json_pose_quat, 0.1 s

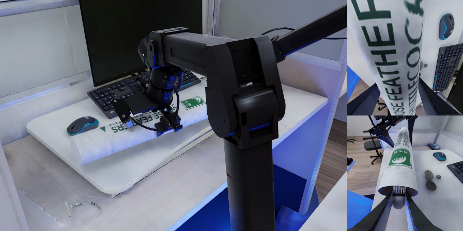R 375 -27 95, 12 89 -44, 99 -13 -1, 25. L 404 164 109, 38 -8 -92, 91 -16 39, 67. Camera -117 614 516, 62 -62 -49, -71 -70 0
{"right": {"position": [0.375, -0.027, 0.095], "rotation": [0.350, -0.641, -0.557, -0.395], "gripper": 0.025}, "left": {"position": [0.404, 0.164, 0.109], "rotation": [0.155, 0.750, 0.631, 0.122], "gripper": 0.067}}

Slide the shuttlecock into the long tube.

{"right": {"position": [0.376, -0.027, 0.093], "rotation": [0.347, -0.646, -0.555, -0.393]}, "left": {"position": [0.404, 0.163, 0.110], "rotation": [0.156, 0.751, 0.630, 0.121], "gripper": 0.026}}
